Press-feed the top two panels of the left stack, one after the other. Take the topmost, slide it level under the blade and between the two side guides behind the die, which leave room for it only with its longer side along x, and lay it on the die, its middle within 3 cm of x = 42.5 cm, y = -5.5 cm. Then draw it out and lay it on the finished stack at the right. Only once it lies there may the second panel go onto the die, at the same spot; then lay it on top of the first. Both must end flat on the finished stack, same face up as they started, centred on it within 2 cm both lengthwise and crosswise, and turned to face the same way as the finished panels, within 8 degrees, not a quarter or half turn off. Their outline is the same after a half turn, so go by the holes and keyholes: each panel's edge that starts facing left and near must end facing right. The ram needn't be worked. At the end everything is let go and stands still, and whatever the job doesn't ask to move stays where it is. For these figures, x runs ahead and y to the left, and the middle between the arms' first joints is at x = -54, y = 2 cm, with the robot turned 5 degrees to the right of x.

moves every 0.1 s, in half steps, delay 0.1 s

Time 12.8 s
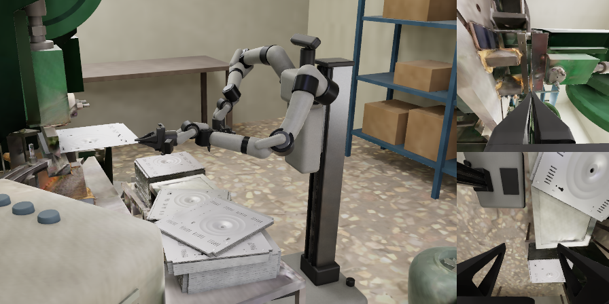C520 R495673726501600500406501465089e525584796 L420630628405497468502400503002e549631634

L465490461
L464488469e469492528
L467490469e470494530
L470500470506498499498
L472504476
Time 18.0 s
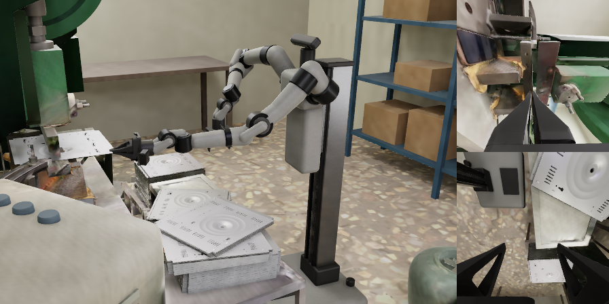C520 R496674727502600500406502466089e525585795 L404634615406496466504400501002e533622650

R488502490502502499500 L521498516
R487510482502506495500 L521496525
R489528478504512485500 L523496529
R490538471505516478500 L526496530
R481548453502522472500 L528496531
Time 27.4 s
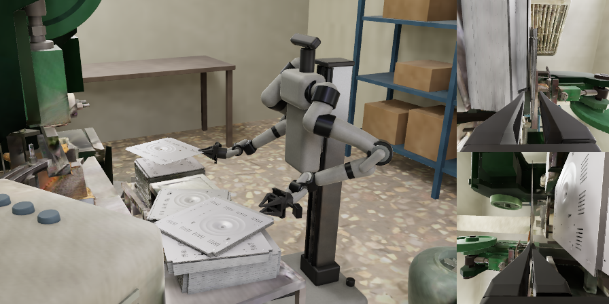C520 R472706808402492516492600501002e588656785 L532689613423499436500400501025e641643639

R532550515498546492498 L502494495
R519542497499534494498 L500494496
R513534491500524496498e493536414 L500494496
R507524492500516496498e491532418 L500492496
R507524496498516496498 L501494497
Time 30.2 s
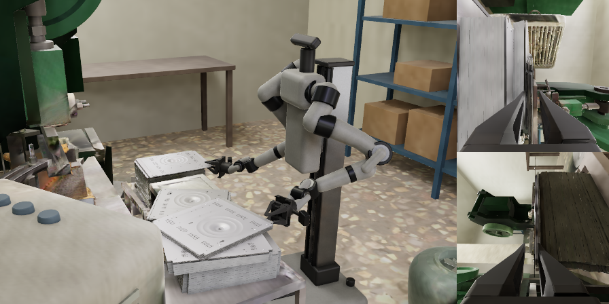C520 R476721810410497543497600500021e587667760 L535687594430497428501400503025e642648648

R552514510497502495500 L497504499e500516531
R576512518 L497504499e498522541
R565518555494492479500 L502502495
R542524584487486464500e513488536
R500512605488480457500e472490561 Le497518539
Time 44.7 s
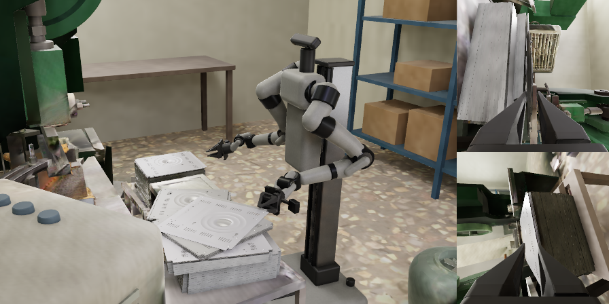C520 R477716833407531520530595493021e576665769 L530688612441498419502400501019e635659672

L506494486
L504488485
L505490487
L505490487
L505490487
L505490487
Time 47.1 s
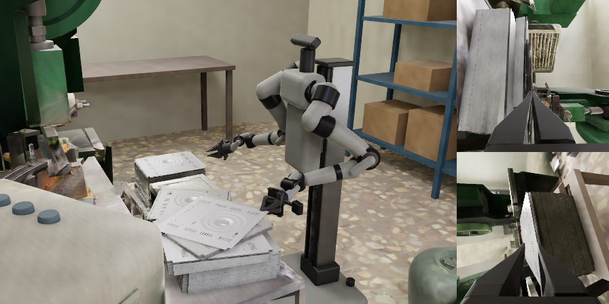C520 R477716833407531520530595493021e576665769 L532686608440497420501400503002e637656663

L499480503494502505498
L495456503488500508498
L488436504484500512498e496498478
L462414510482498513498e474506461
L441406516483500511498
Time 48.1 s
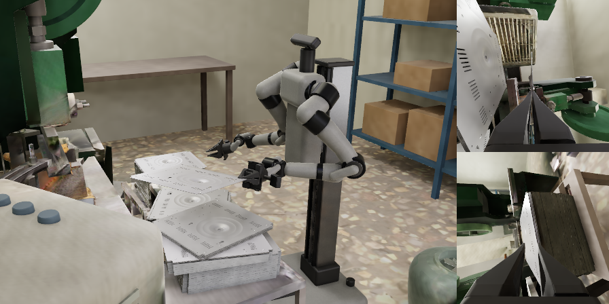C520 R477716833407531520530595493021e576665769 L508656619437479425511402518002e617661650

L395422545497522504498
L391426545499526503498
L386434550504528498498
L385436543505528497498
L384434542505530497498e403468461
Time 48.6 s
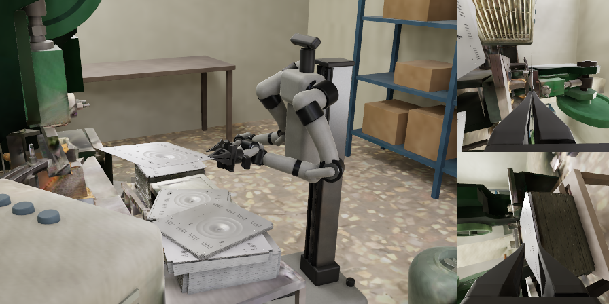C520 R477716833407531520530595493021e576665769 L481641630422482440513402513002e594659640

L381438534506530495498e400458456
L378438529505530493498
L384438517506526495498
L389440506506522495498
L411444482503512496498e426436467
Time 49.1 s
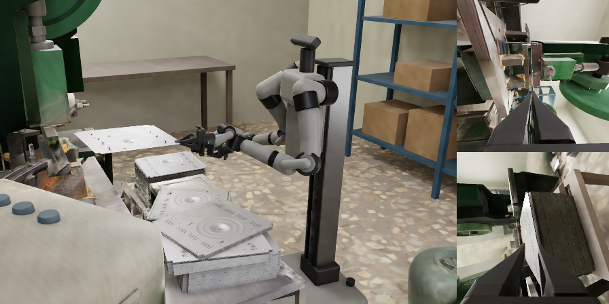C520 R477716833407531520530595493021e576665769 L449631638407496463504400502002e572649634

L426448481501510497498e441438471
L450460485498506501498
L469470486499504503498
L484476486e489478487
L493476486501498506498e494480487
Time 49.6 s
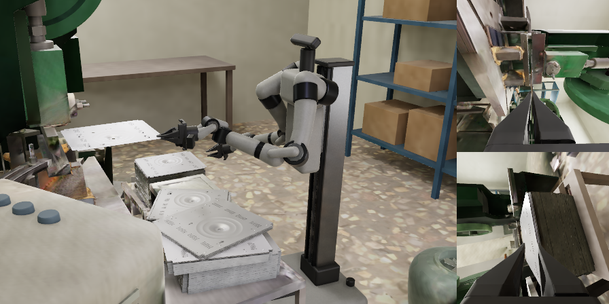C520 R477716833407531520530595493021e576665769 L439627636405498467502400501002e563640630

L499476489496498506498
L500492500
L499494503
L499492503
L499492503
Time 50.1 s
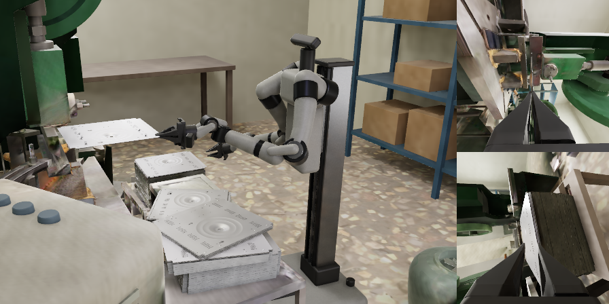C520 R477716833407531520530595493021e576665769 L439626635406497467503400502002e562639629

L499494503
L501496502
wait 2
L496506497502500499498
L493514495505500497498
L488522490
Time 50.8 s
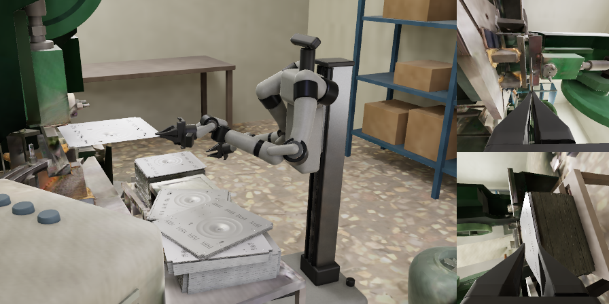C520 R477716833407531520530595493021e576665769 L439626635406497467503400500002e562638628

L483526488e491480491
L480522483e488476490
L478512482
L468498476
L459490480
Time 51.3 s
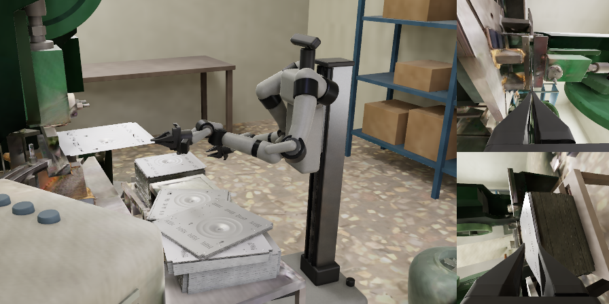C520 R477716833407531520530595493021e576665769 L433631634405499468501400500002e558635629

L454480469
L453482459
L454486460
L456488466
L459488467
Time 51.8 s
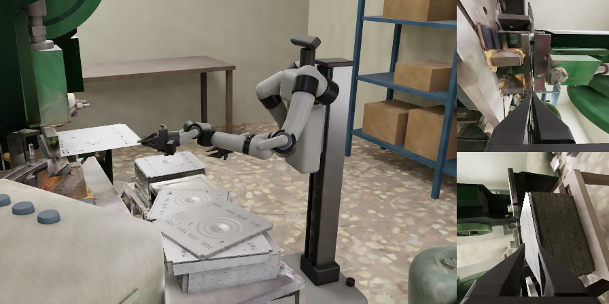C520 R477716833407531520530595493021e576665769 L421631628405499468501400501002e550631633

L461486466
L462486468e469492528
L463488469e469492531
L467494474
L469498477
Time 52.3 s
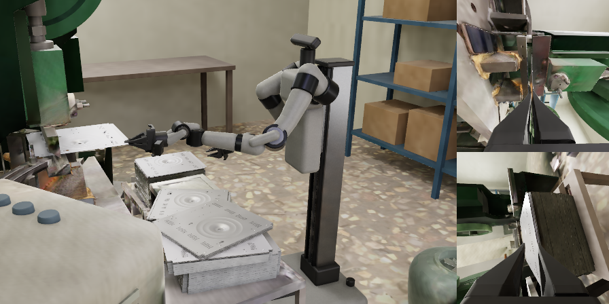C520 R477716833407531520530595493021e576665769 L413630624405499468501400501002e543627638

L472492471
L472484471
L475488477
L479490479e475482526
L481492480e477482525
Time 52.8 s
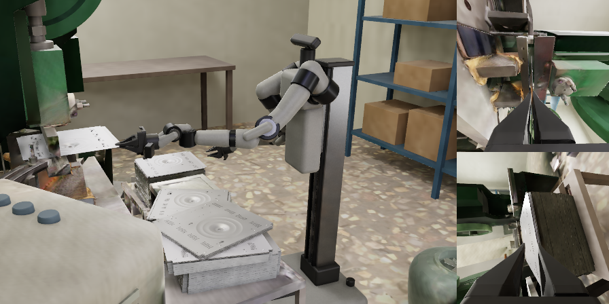C520 R477716833407531520530595493021e576665769 L406629619405498467502400501002e537620643

L480496483
L483502488
L486494485
L488496486
L490502489
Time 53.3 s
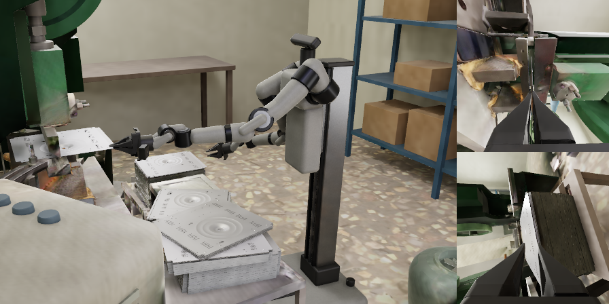C520 R477716833407531520530595493021e576665769 L402630616406498467502400501002e532613648

L495508494502498499498
L496508497
L496508497504500498498
L497514499
L499516503
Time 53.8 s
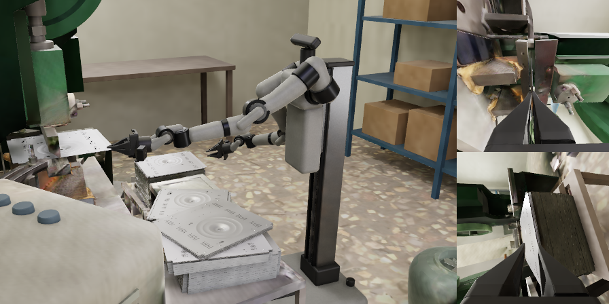C520 R477716833407531520530595493021e576665769 L401631615406498467502400502002e529608652

L501520502504500496498
L502514499505498497514
L503514496505498497514
L504516496504498496511
L506524490504498496500
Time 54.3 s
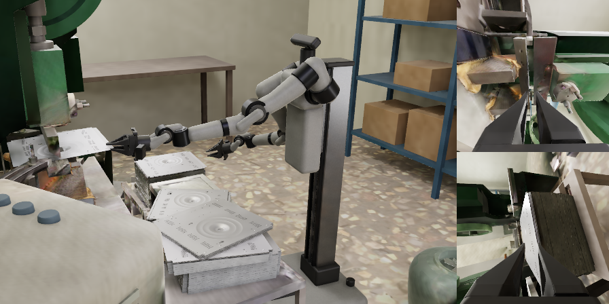C520 R477716833407531520530595493021e576665769 L400630617406497467503400501014e528609653

L505520493
L504518496
L503512496
L503510496
L501506497
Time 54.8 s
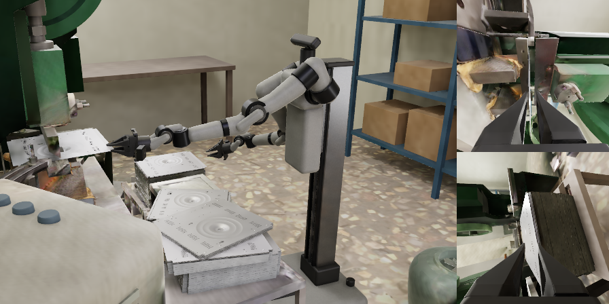C520 R477716833407531520530595493021e576665769 L401631616406498467502400500014e528609653

L500504500
hold
L498502505
hold
hold
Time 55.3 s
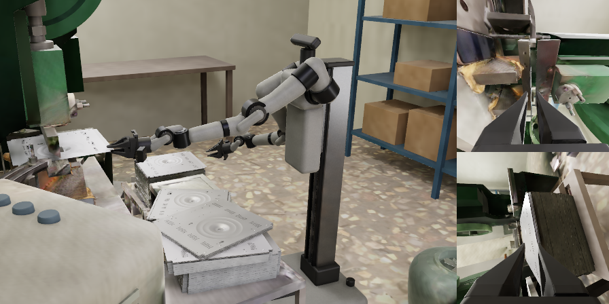C520 R477716833407531520530595493021e576665769 L401632616406499466501400500014e528609653

hold
hold
hold
L500500500500500500485
L500498500500500500485
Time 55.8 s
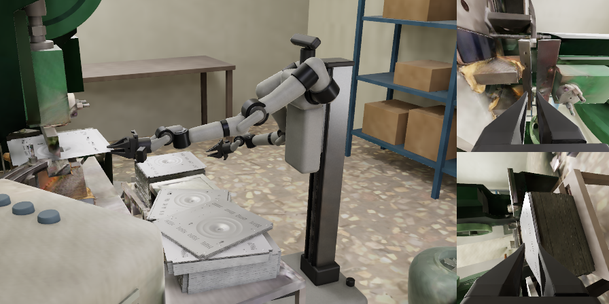C520 R477716833407531520530595493021e576665769 L401632616406499466501400500003e528610654

hold
hold
hold
L500496500
L504498503497500504498
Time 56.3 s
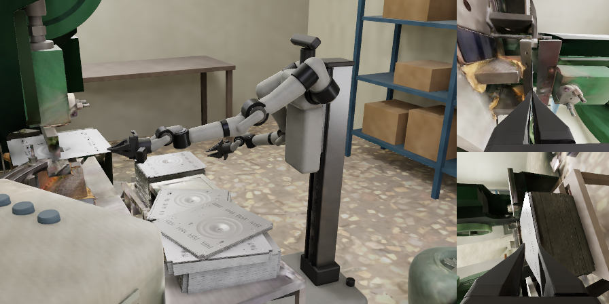C520 R477716833407531520530595493021e576665769 L401633616406500466501400499002e529611653

L506500504
L512500496496500506498e524554477
L517500489497498508498
L519500497498498505498
L518494509
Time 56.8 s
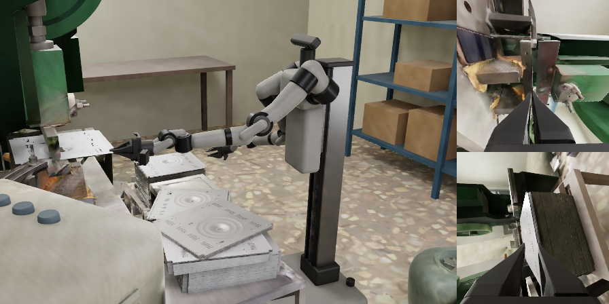C520 R477716833407531520530595493021e576665769 L404634615406496466504400501002e534621649

L521494514
L521496516
L524494517
Re492502493 L528494515
Re492502493 L530494521
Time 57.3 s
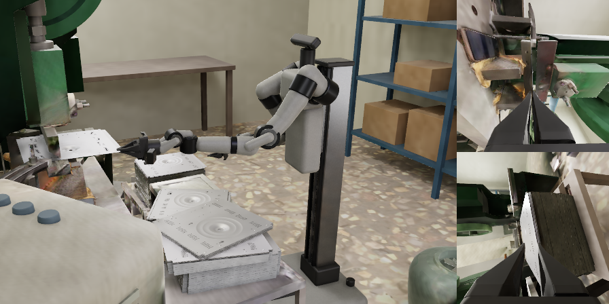C520 R478716833407531520530595494021e576665769 L410634619406496466504400500002e540633647

L531494523
R488492490501496502540 L536494523
R481486480500492504540 L538494523
R471474463501484506540 L541494529
R462464450503478510529 L543494528e539522476
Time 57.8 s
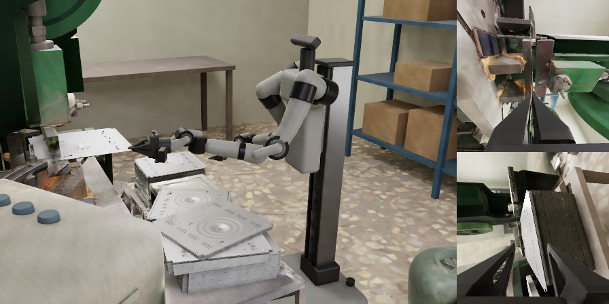C520 R476714830406530516529596494067e575665769 L420634623406496466504400500002e549642644

R451450428502466513517 L546494531e541518471
R445440416503458514506 L549492527
R441428402502454517500 L554492524
R442426397502452517500 L555492531
R448426390501450515500 L556492537e543508470
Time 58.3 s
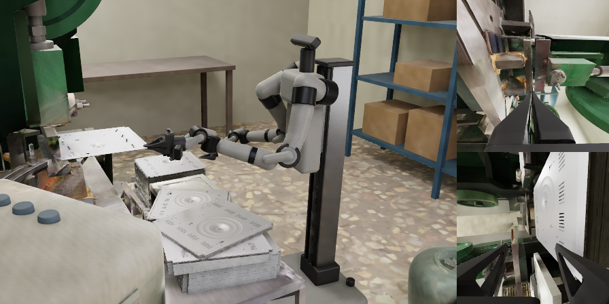C520 R462699805404517478517599504083e573663774 L434634631406497466504400500002e562647638

R452422390501450515500 L560490535e543498461
R458420384499448516500 L554500523496512506498
R467422383498446514500 L546512511495522512498
R479424381497446513500 L543540515494538514498
R486422382497444513500e447484519 L546554502493544517498e587494450
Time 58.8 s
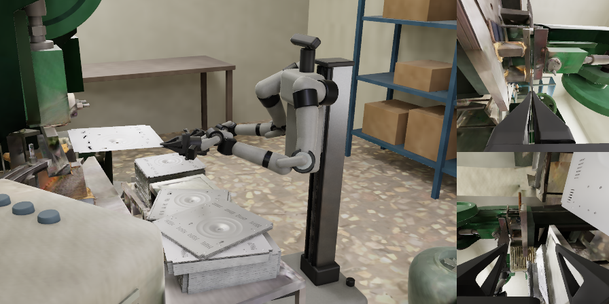C520 R455682775423507436503600506083e565660782 L446641639401490487510400501002e576648630

R501426379497442508500e445482520 L549556500493548517498e579482448
R510432381498442505500 L553554507494552514498
R527438388497442504500 L558552500496552511498
R539442394497440504500 L564550493496552506498
R548450407498442501500e456452546 L573536482496552500498e523460462
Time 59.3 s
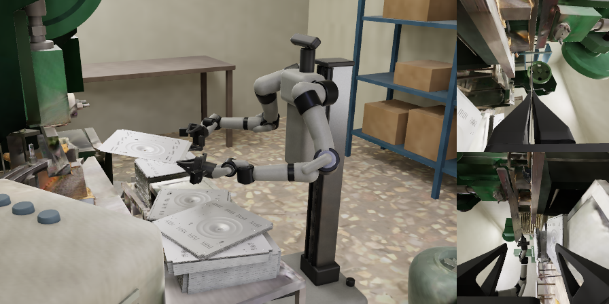C520 R460669748461502408499600503083e554654787 L460658642407484532516401499002e589643620

R553456418497446499500e457446548 L580522472496552497498e513456462
R550468444500456500500 L584502458498548496498
R546476457498464501500 L589498454496546491498
R530488474500476500500e478470520 L571482445494532492498
R521492483500484500500e485464528 L552468447497522495498
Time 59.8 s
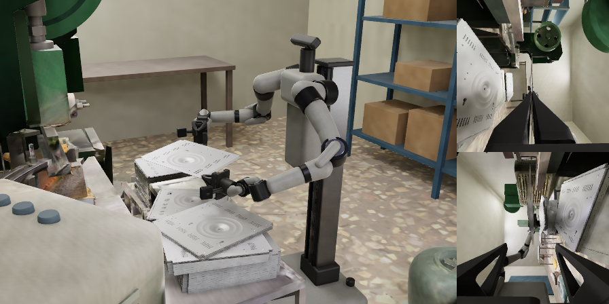C520 R473662732497498400500600498083e546646794 L485665634429497571502400498002e592631611

R507496488504492503500 L532466466502514499498
R502498481 L518474473501508502498
R501498457e491474518 L503476483
R498496438e485470519 L495476489503498505498
R501498435 L491474491503498505498
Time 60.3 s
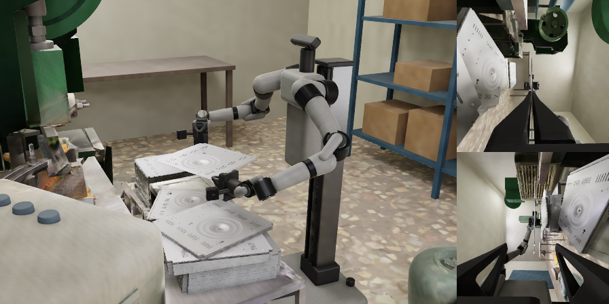C520 R474663724499499400500600499083e544642797 L490664632434499575500400498002e592626609

R499494436 L493478490503498505498
R498490450501498502467 L491480491503498505498
R497490468498500501467 L492480493503498505498
R496492487499500503480 L493480495
R499494494e495492503 L496488496
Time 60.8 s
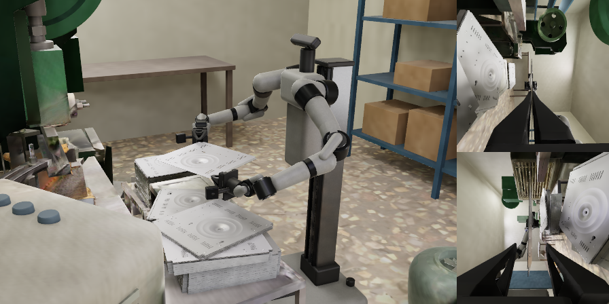C520 R473663714499500400500600500048e542640796 L489662631434497575501400498002e592626609

R500494496e494490505 L498492496
L500494500
R500496500
R499496498
hold
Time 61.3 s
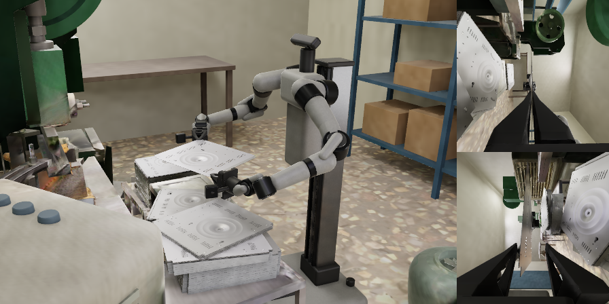C520 R473662714499500400500600500049e541640797 L489661630433496574502400497002e592626609

hold
hold
hold
R503494501500500500482
R504488503500500500482
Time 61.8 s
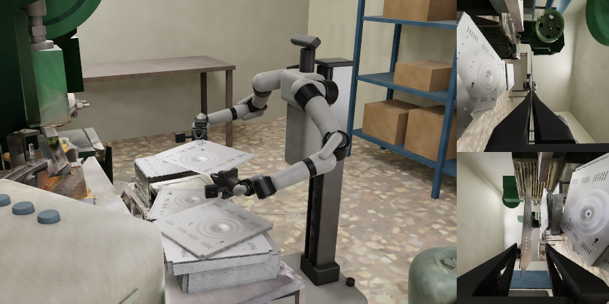C520 R474661713500499400499600499035e541639797 L489661630433496574502400497002e592626609

R503484505500500500491
R500488509
R498492505502502499470
R499498503502502499470
R499502503499502498484
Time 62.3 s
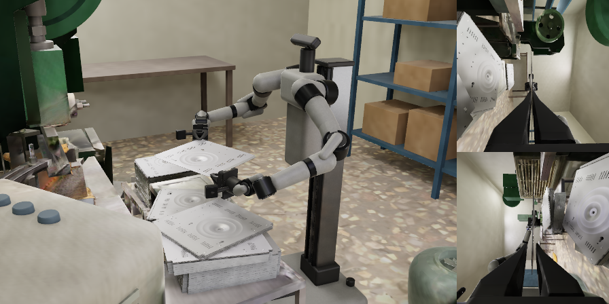C520 R474659714500500400498600500002e541638798 L488661630433496574503400496002e592626609

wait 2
R497500504
R497498504 L500502500499500498525
L500502500500500500525
R496496502 L500506500497500499518
R497494499 L501506502
